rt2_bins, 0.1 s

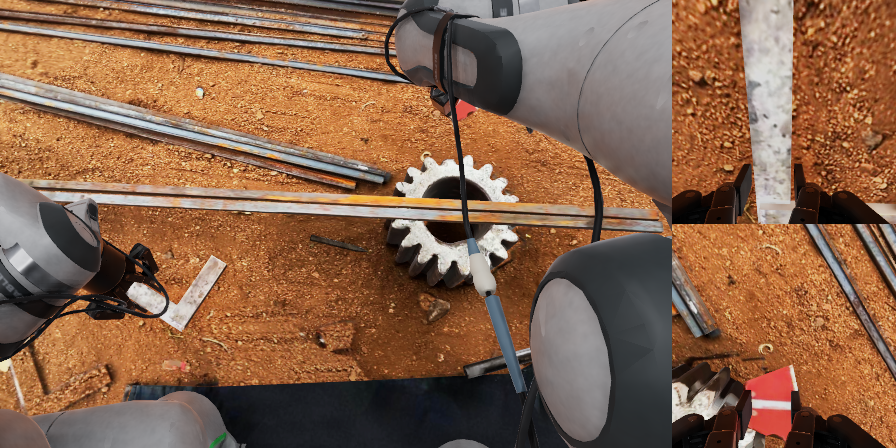R 595 -128 184, 4 -3 -100, 83 -56 5, 36. L 212 352 23, -13 -27 -95, 93 -37 -2, 39. Camera 112 -5 860, 33 5 -94, 16 -99 0

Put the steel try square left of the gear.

0 133 126 107 128 128 130 255 128 129 132 131 131 127 79
